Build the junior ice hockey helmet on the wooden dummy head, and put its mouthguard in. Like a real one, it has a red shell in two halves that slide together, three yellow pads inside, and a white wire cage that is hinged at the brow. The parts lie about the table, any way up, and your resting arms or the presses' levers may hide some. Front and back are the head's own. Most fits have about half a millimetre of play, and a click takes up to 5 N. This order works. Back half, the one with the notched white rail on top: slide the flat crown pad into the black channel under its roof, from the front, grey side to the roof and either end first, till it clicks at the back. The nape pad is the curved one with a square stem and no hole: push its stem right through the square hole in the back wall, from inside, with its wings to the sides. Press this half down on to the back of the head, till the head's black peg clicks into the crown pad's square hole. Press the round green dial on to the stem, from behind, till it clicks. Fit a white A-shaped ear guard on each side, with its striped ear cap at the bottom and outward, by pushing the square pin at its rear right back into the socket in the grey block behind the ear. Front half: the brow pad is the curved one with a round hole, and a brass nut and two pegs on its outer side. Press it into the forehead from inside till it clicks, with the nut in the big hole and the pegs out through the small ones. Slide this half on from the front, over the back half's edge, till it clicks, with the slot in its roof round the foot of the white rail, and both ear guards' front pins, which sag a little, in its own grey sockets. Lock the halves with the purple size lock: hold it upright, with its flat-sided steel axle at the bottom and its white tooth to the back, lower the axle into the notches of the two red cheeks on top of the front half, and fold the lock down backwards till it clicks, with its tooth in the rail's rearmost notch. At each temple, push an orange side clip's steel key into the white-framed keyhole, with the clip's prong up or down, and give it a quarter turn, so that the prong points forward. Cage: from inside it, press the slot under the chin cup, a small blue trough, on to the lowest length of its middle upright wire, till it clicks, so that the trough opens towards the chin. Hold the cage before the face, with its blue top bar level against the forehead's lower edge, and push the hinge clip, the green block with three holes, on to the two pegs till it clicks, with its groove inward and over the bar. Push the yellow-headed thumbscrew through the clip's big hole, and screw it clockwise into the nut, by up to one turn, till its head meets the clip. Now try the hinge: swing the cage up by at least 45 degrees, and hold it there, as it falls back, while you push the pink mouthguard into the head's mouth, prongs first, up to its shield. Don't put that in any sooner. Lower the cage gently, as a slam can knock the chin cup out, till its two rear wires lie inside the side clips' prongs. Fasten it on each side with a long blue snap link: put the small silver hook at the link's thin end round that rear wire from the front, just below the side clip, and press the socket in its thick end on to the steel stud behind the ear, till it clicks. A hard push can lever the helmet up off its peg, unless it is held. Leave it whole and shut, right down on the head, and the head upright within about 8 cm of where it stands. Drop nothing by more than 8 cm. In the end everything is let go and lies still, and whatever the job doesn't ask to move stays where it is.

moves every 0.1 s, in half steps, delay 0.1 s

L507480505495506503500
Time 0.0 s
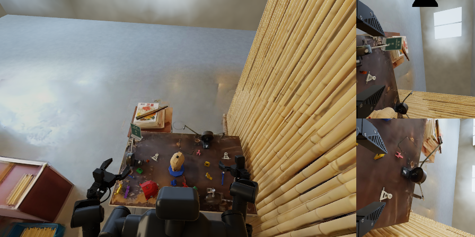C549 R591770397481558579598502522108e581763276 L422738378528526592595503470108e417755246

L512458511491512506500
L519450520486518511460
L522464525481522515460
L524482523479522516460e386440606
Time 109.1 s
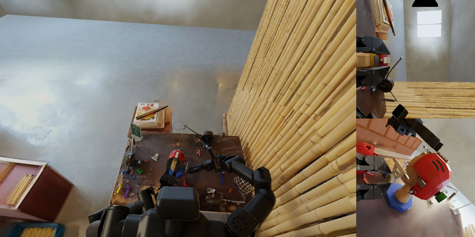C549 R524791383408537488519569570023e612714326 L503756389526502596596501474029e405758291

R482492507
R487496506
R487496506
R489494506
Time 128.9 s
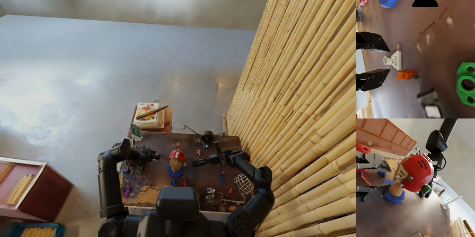C549 R533783392406533491518570569030e611713327 L466809426536578551418500557041e426683352

L500500498500500500460e488504498
L498500500500498500460
L500500498500500500468
L500500498498500500478
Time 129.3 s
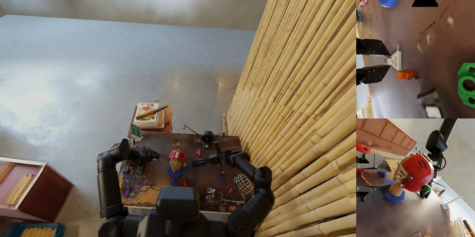C549 R533783392406533491518570569030e611713327 L466809426536578552418500557022e425684352

L500500500500500500478
L498500500500500502478
hold
hold
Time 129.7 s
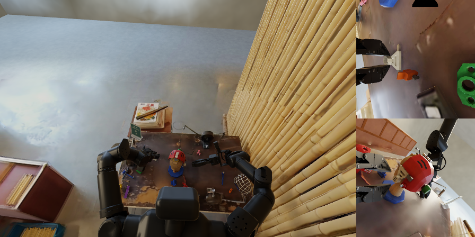C549 R533783392406533491518570569030e611713327 L466809425536578551418500557022e425684352

hold
hold
R498476502504494499500 L500488500
R493450503509488496500 L500476500
R487430506518478493500 L499450504
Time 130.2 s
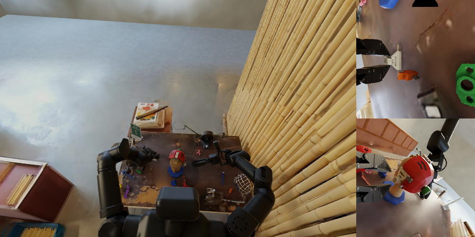C549 R533781392407535489517569571030e611711327 L466808425535579551418500558022e425682352

R483424505522472492500 L499432504
R478430506522470490500 L502450502494492497490
R478438506522470490500 L503480494487486493490e489488494
R479446504522470490500 L507494487479482492490e493498497
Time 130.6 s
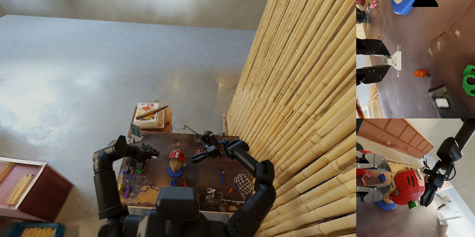C549 R530768392413543477506557582030e610704331 L466799425535580549416503555022e423675350

R479450504522470490500 L508492489476478489490
R479454504522470492500e477482522 L512490490476476489490
R480458506522470492500e476484520 L510492492476476489490
R478462506522472492500 L510492490476476489490
